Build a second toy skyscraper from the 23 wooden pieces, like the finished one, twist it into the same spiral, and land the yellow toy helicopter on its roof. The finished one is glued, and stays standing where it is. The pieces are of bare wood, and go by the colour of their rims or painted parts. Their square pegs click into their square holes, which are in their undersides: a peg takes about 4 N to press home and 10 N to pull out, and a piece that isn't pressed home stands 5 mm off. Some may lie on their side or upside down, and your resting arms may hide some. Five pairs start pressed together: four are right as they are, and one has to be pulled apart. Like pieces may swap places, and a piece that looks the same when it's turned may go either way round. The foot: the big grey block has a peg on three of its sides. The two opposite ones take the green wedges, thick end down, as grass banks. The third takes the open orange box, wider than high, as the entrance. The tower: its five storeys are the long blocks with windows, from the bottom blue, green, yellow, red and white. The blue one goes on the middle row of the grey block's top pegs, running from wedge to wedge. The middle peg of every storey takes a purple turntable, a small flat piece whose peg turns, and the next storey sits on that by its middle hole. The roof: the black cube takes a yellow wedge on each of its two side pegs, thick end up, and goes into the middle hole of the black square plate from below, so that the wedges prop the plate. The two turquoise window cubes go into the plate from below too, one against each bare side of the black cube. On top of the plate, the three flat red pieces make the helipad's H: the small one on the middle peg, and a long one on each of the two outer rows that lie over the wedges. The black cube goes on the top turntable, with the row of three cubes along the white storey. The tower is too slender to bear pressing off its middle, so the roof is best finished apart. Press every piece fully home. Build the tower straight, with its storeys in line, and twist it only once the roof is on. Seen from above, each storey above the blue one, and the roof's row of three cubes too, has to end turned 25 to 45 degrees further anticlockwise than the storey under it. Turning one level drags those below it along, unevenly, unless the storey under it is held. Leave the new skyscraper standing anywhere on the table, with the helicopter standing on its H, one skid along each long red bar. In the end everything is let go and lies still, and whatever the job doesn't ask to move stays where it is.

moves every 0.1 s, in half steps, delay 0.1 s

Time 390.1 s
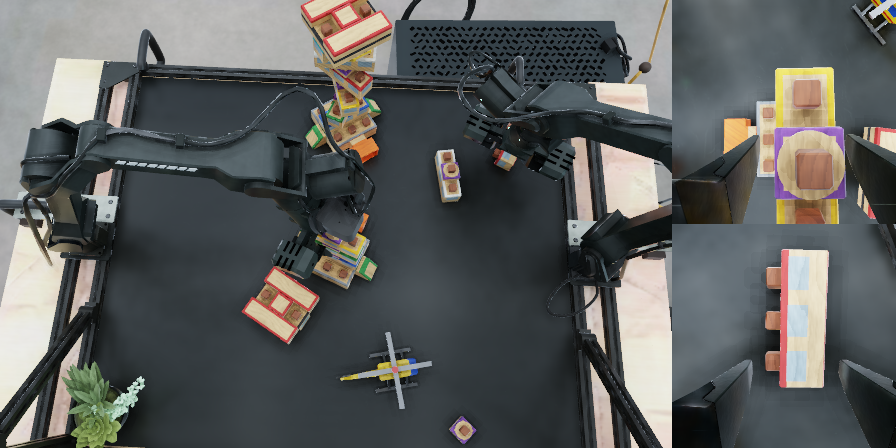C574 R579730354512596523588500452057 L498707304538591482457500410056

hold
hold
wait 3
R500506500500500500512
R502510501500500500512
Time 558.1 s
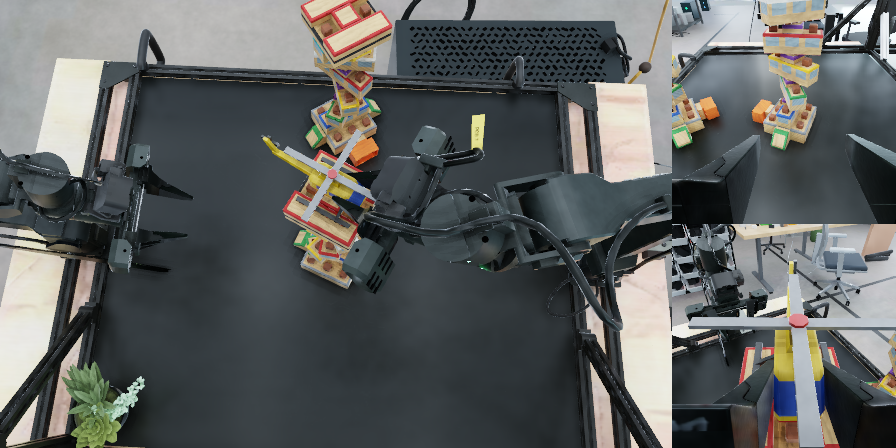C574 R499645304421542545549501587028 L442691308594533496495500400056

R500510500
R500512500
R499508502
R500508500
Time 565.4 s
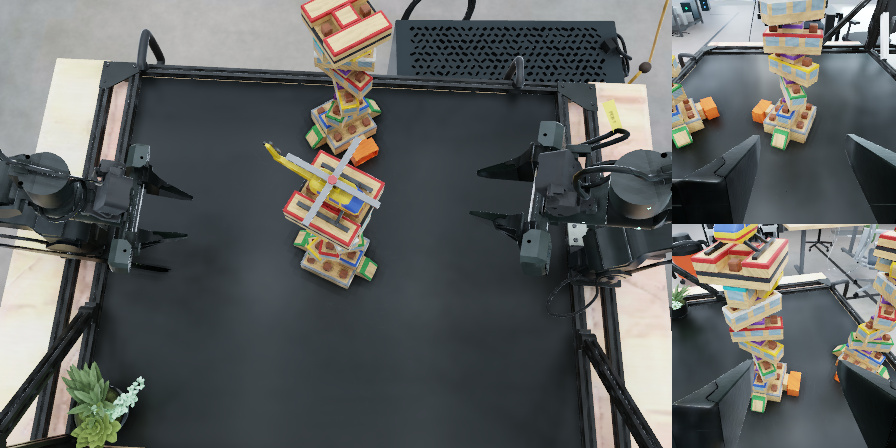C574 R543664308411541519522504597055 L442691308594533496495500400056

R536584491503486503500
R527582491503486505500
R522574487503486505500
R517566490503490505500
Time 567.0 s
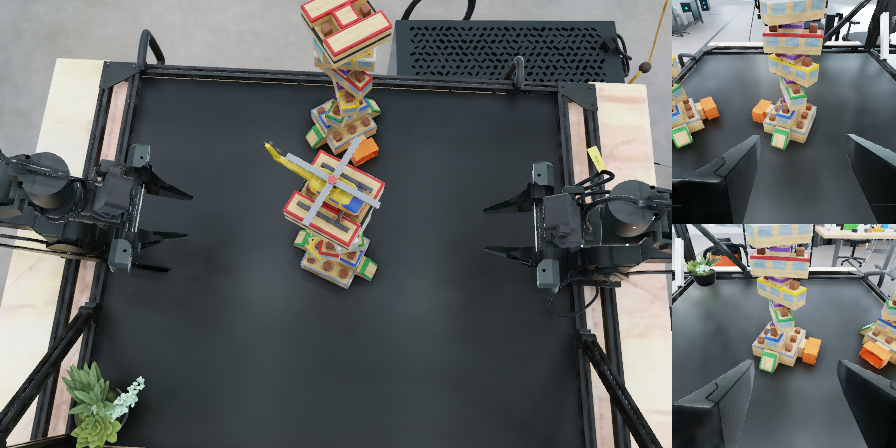C574 R553691305406533505506501600055 L442691308594533496495500400056

hold
hold
hold
hold
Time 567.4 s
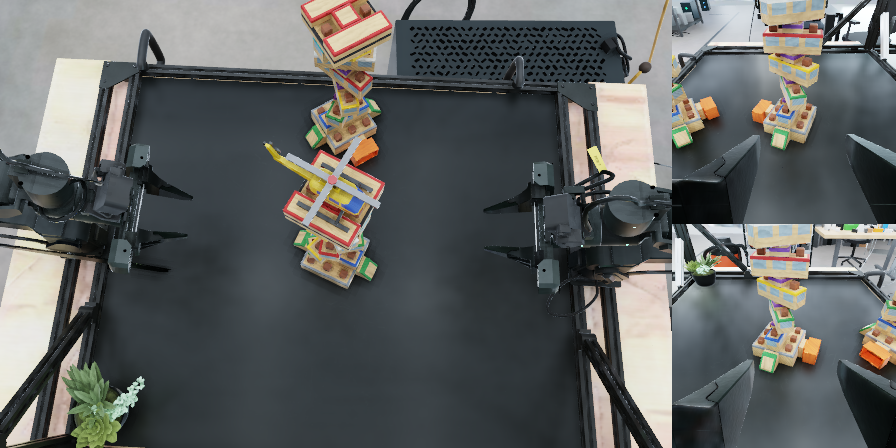C574 R553691305406533505506501600055 L442691308594533496495500400056

hold
hold
hold
hold
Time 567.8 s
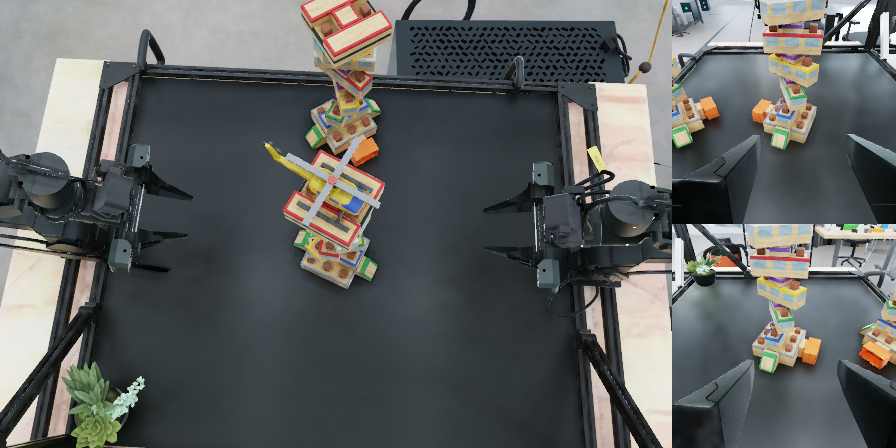C574 R553691305406533505506501600055 L442691308594533496495500400056

done
